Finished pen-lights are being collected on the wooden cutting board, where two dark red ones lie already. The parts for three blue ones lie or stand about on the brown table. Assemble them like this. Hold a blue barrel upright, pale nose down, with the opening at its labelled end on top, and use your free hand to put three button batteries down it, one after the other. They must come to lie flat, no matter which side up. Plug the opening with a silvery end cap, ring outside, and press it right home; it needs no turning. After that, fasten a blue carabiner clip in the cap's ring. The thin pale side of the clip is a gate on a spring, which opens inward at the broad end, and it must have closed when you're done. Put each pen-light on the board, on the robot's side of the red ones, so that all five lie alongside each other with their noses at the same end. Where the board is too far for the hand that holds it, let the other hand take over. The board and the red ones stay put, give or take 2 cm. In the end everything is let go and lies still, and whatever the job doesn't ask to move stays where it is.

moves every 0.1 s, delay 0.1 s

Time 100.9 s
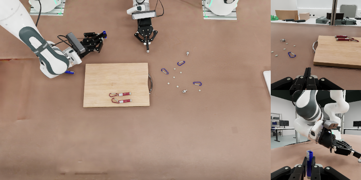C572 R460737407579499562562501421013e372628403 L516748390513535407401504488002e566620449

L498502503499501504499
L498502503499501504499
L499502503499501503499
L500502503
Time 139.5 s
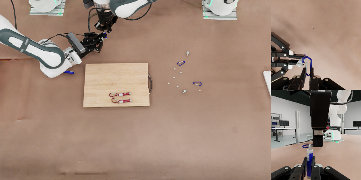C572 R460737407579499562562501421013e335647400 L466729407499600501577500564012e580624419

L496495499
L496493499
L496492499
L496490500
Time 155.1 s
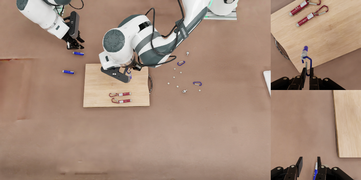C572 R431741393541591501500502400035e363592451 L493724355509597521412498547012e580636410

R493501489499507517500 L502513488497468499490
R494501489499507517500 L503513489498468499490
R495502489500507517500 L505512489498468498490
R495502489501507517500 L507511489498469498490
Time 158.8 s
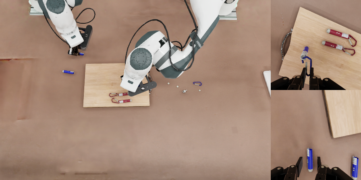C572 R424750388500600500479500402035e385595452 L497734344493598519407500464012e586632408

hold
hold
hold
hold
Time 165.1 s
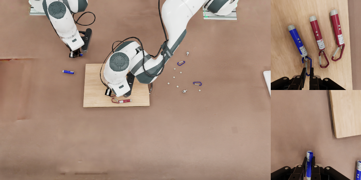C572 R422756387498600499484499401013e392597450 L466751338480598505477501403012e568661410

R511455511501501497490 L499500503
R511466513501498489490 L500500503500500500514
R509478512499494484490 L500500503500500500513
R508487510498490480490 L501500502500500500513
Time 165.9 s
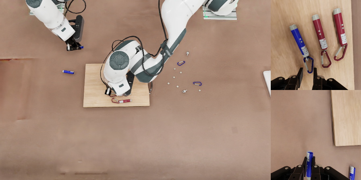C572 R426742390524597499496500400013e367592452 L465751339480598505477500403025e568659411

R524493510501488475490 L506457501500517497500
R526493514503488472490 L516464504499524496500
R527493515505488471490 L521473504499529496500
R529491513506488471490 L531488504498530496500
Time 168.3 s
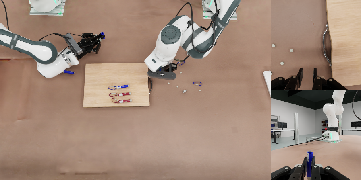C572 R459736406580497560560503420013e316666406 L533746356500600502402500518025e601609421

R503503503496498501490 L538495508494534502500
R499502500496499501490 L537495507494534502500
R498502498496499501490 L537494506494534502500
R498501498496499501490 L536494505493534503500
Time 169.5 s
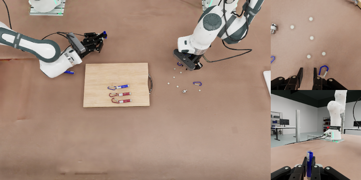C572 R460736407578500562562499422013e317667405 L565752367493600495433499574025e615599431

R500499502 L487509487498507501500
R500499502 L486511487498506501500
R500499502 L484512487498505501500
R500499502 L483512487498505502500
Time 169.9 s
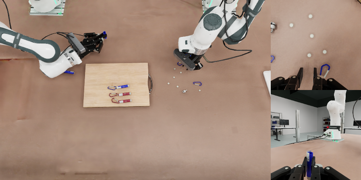C572 R460736407578500562562500422013e317667405 L566753367493600495434500576025e615599430

R500499502 L483511487499504502500
R500499502 L483509487499504501500
L484508486498504501500
Re502496499 L483507485498504501500
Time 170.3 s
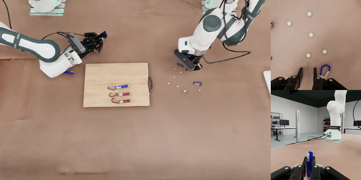C572 R460736407578500562562500422013e317667405 L566756367493600495435499576025e614600428

Re502495499 L482506485498504501500
L482507485498504501500
L482507485498504501500
L483507485498504501500
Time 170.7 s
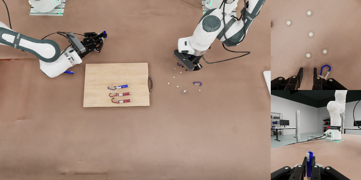C572 R460736407578500562562500422013e317667405 L566756367493600495435500576025e614601427

L483507485499504501500
L483506484499504502500
L482505484498504502500
L482504483498504502500
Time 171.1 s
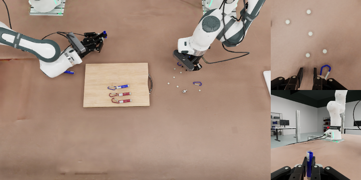C572 R460736407578500562562500422013e317667405 L566757368493600495435500576025e614601426

L483504483498504501500
L484504484499504501500
L484504485499503501500
R499502501 L487503486
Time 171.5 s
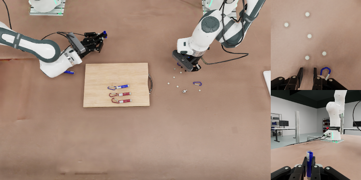C572 R461736407579499562562501421013e317667405 L565758366493600494436500577025e614602425

R498502502 L490502491
R499502502 L495502496
R499502502 L499502500
R500502501 L502502502
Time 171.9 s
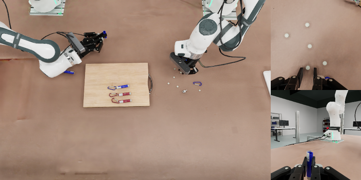C572 R460736407579499562562500421013e317667405 L561758363491599493438500578025e613604423

R501502501 L503502503
L503502503
L503502503
L503502503
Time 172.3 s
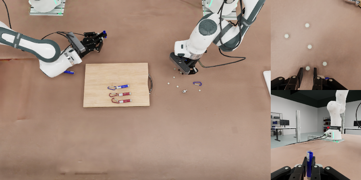C572 R460736408578500562562500422013e318666405 L561758363491599493438500578025e613604423

L503502503
R500500498 L503502503
R500500498 L503502503
R500500498 L503502503501500499475
R500500498 L503502503501500499475
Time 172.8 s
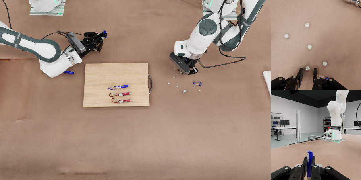C572 R460736408578500562562500422013e318666405 L561758363491599493438500578025e613604423

R500500498 L503501503501500499477
R500500498 L505500504501500499494
L505499504501500499493
L505499505501500499493
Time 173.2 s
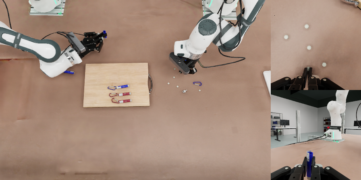C572 R460736408578500562562500422013e318666405 L561758362491599493438500578007e613604423

L505499504
L505499505
L505499504
L505499504
L505486505
L505473505
L499457507
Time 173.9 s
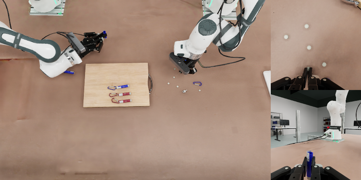C572 R460736408578500562562500422013e318666405 L561758363491599494438500578007e613603424

L492442507500500499493
L480442510
L471449515498502498493
L466460519499502498493
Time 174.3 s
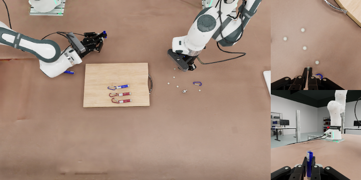C572 R460736408578500562562500422013e318666405 L557748365492600496437498578007e614600429

L462470521
L459474521500499499493
L458476520
L457475519500498499493
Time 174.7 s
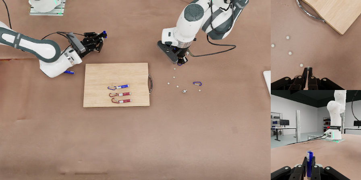C572 R460736408578500562562500422013e318666405 L545742371494600497439499579007e611598435

L456475519
L456476518500499499493
L456477518
L455479518500500499493
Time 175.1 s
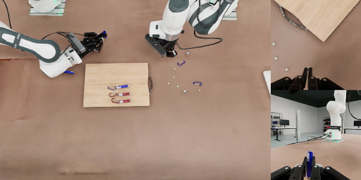C572 R460736408578500562562500422013e318666405 L534738376495600497438499578007e608598436

L455481517
L453483516500500499493
L452484516501500499493
L452484516
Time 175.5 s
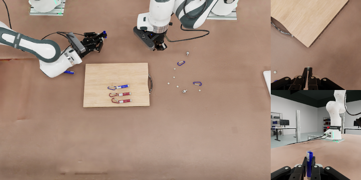C572 R460736408578500562562500422013e318666405 L521732383497600498438500578007e604598437

L451484516
L451484516501500499493
L451484516
L450483517
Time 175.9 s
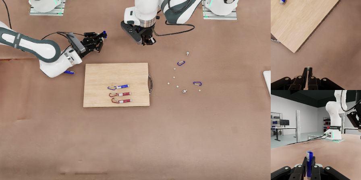C572 R460736408578500562562500422013e318666405 L510729388498600499438500578007e601600435

L449483517501500499493
L450483517
L449483517
L448483518501500500493
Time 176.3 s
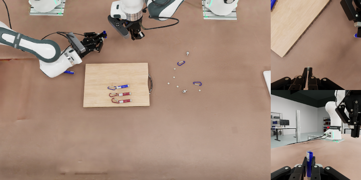C572 R460736408578500562562500422013e318666405 L496725394501600500437501578007e594604433

L448483518
L447486518501500499493
L447489518
L446492518501500500493
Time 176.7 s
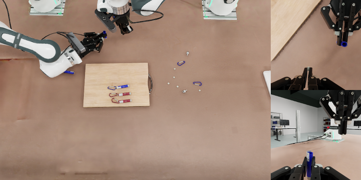C572 R460736408578500562562500422013e318666405 L485723400502600501437501578007e588609431

L449496516501500500493
L454499513
L460499510501500500493
L465498508
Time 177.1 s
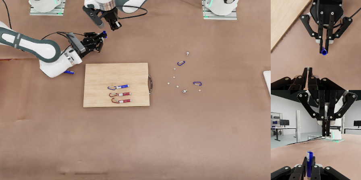C572 R460736408578500562562500422013e318666405 L472723406503600502437501578007e579616429

L470496506
L475493504
L481494502
L486495501
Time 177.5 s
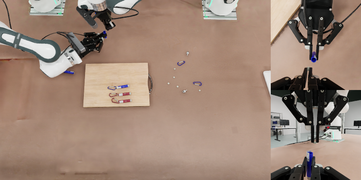C572 R460736407578500562562500422013e318666405 L464726408504600503437500578007e573623429

L489496501
L491497501
L491495501
L490495501
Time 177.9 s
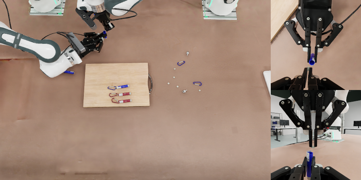C572 R460736407578500562562500422013e318666405 L464729408505600504437500578007e572625428

L489495500
L489493500
L489491500
L489490501499501503493
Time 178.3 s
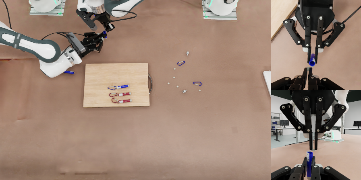C572 R460736407578500562562500422013e318666405 L464730408506600504437501578007e571625428

L488489501499501503493
L488489501499501503493
L489489501499501503493
L490490501
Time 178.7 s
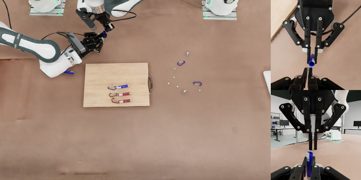C572 R460736407578500562562500422013e318666405 L464730408505600504437501578007e571625428

L494493500
L497496500
hold
hold
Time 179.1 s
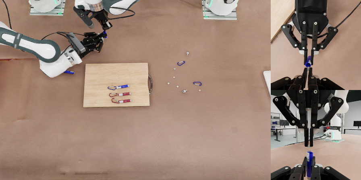C572 R460736407578500562562500422013e318666405 L461727409503600503437500578007e570625429

L502500499
L502500499
hold
hold
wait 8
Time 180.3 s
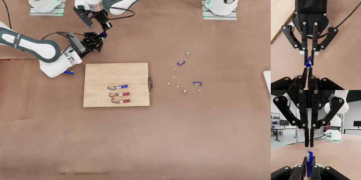C572 R460736407578500562562500422013e318666405 L461728408503600503438500578007e570625429

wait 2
L501501499
L501502498
L501504498
L501505499
L500506500
L500506500
L499506500
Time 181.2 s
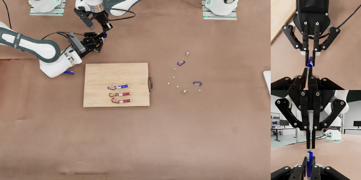C572 R460736407578500562562500422013e318666405 L461729408503600503438500578007e571625429

L499506500
L498506500
L498506501
L497505500
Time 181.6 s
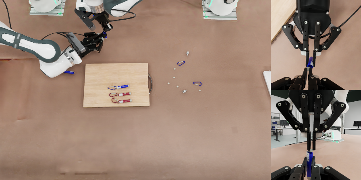C572 R460736407578500562562500422013e318666405 L462729408503600503438500578007e570626428

L495505500
L494504499
L493504499
L493504499
L493504499
L493504499
L492504499
L492504499
L493503499
L495502500
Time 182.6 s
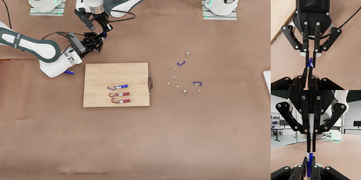C572 R460736407578500562562500422013e318666405 L461730407503600503438500578007e570626428

L498502501
L500502501
L502502501
L503502501
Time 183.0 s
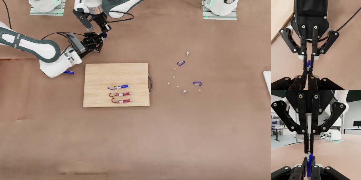C572 R460736407578500562562500422013e318666405 L459730407502600503438499578007e569628428

L503501501
L503501501
L503501501
L503501501
L503501501
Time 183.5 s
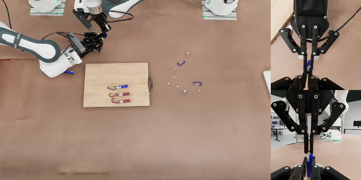C572 R460736407578500562562500422013e318666405 L459730407503600503438499578007e569628428

L503502501
L503501501
L503501501
L503486501
L503471501
L502472501
L499473501
L501481503501500501493
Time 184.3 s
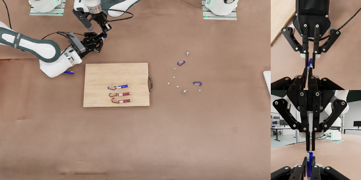C572 R460736407578500562562500422013e318666405 L460728407505600503438501578007e569628428

L503488505
L504490505502500500493
L502493505
L501496505
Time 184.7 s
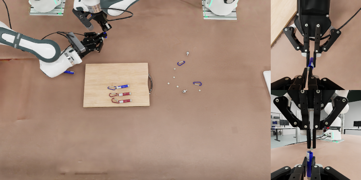C572 R460736407578500562562500422013e318666405 L461728407506600503438502578007e569628429

L499498504
L499501504
L498500504
L498498503
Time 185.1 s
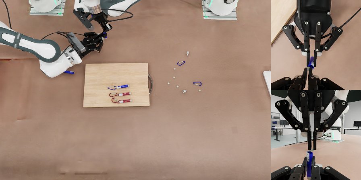C572 R460736407578500562562500422013e318666405 L462729407507600503438502578007e569628428

L497495503501499503493
L497493502500499503493
L496493502500499503493
L496493502500499503493
L497493502500499503493
